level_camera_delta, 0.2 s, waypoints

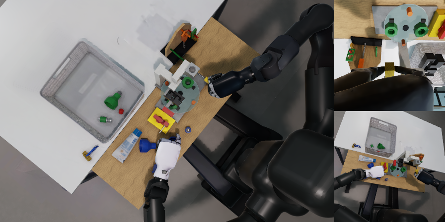R 155 1099 216, -41 86 29, -58 0 -81, 13, tips -30 99 159, -34 133 174, -32 94 110, -52 98 108, -68 101 103. L 28 1237 9, 5 89 46, 40 -44 81, 47, tips -7 104 161, -6 174 167, 9 105 109, 27 109 111, 48 115 108. Camera 1351, 0 99 10, 100 0 0

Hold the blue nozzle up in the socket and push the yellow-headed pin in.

R500500500500500500487t500500500i500501500 L517506506500507517498t500499500i500500500l500500500
